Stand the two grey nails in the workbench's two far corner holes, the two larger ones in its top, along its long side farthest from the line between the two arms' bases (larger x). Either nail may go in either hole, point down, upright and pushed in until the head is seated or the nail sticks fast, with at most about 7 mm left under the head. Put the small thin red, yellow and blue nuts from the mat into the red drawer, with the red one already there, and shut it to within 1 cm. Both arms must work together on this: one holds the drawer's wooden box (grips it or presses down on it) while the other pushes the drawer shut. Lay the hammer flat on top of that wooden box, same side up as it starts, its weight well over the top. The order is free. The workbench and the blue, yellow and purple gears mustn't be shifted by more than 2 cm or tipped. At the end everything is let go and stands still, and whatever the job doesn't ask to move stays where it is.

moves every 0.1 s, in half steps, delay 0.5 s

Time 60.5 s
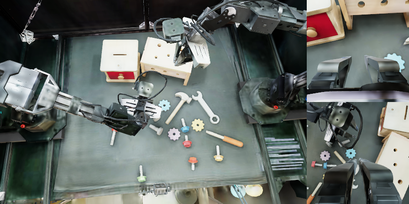C571 R519638324453587489519497402003 L491691316513573567404492527027

R609568492505508488500 L574508457489524493500
R589566498505506488500 L547514472493514493500
R556554503503506490500 L525506486496506496500
R536542503503504490500 L517498493498504496500
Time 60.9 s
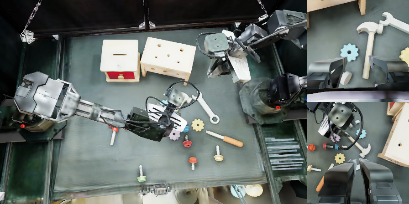C571 R545640316453588492514498401003 L515690303526581553413495550043

R514532505503504490500 L512490495
R502524504503502488500 L510492497
R495520506503502488500 L510492497
R496518504503502488500 L510492497
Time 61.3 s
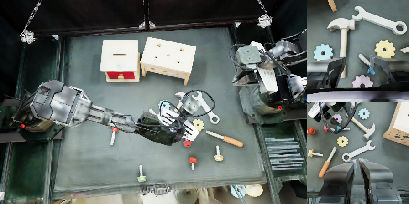C571 R563648314453588495510499400003 L524694297532583546419499558044

R494518503501502488500 L508492497
R494518503501500490500 L504494498
R496514504501500492500 L502496500
R498508504 L502496500
